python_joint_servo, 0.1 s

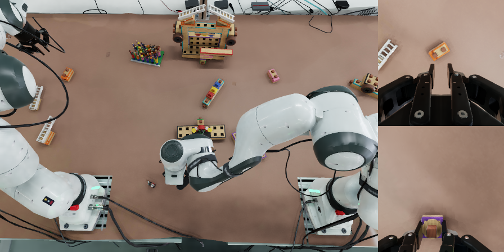R joints 54 43 29 -103 -31 138 -123, 103 117 18, 0 0 -100, -68 73 0, 31. L joints -28 19 50 -114 -21 129 -8, 583 708 210, 8 1 -100, 64 -77 5, 23. Camera -49 58 1044, 33 1 -95, 1 -100 -1
right.servo_j([0.941, 0.753, 0.501, -1.802, -0.547, 2.411, -2.148])
right.gripper.move(0.031)
left.servo_j([-0.494, 0.334, 0.873, -1.996, -0.362, 2.255, -0.143])
left.gripper.move(0.023)

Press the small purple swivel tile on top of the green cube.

right.servo_j([0.935, 0.755, 0.503, -1.803, -0.544, 2.414, -2.153])
right.gripper.move(0.000)
